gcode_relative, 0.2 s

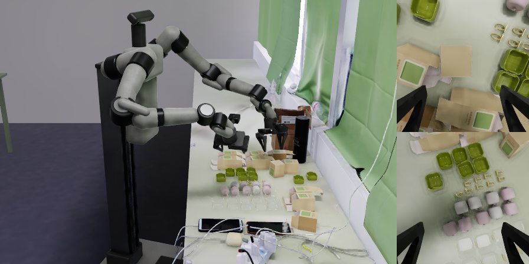R 475 -125 193, 0 61 -79, 100 4 2, 84. L 594 119 122, 18 -24 -95, -77 -63 1, 79. Base. Camera 848 -1665 844, -30 89 -34, 95 32 0

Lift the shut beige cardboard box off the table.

T1 G91 G1 X0.6 Y2.8 Z2.1 A-1.2 B0.2 C1.8 S84.1
T2 G91 G1 X6.4 Y-2.0 Z0.3 A1.3 B1.0 C0.0 S79.3
